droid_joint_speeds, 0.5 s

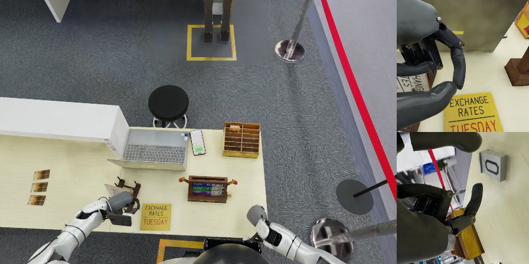R joints -27 -39 69 -94 84 38 9, 318 -243 32, 30 -42 -86, 81 58 0, 42, tips 71 86 126, 68 128 145, 46 91 76, 21 106 83, 1 113 79. L joints -19 61 -49 -87 -8 -3 -35, 293 324 207, -20 -59 -78, -91 41 -7, 0, tips 58 -117 75, 55 -127 120, 32 -104 59, 13 -114 66, -8 -116 61. Camera 71 36 1385, 47 3 -88, 6 -100 0

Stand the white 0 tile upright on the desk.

[-0.17, -0.03, 0.24, 0.00, -0.07, -0.01, 0.03, 0.59, 0.000, 0.000, 0.000, 0.000, 0.000, 0.000, 0.000, 0.000, 0.000, 0.000, 0.000, 0.000, 0.000, 0.000, 0.000, 0.00, 0.00, 0.00, 0.00, 0.00, 0.00, 0.00, 1.00, 0.000, 0.000, 0.000, 0.000, 0.000, 0.000, 0.000, 0.000, 0.000, 0.000, 0.000, 0.000, 0.000, 0.000, 0.000]
